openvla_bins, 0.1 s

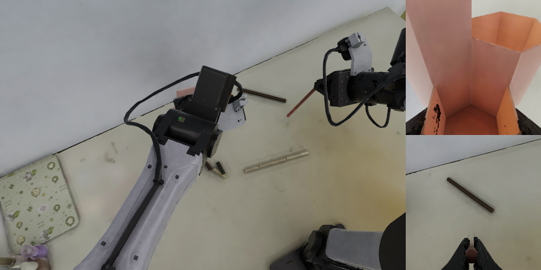R 260 -109 634, -45 -18 88, 89 -20 41, 6. L -19 -45 627, -8 -22 97, 25 94 23, 54. Camera 700, 0 -41 -91

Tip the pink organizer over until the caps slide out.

128 128 128 128 128 128 0 132 128 131 128 139 120 113
